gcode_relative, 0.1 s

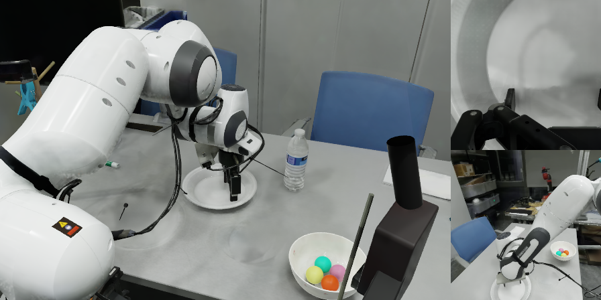R 681 113 2, 0 2 -100, 72 69 1, 89. Camera -172 -401 780, 72 45 -53, 53 -85 0

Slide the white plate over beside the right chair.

G91 G1 X-0.2 Y1.3 Z6.0 A0.2 B0.0 C-0.1 S88.6
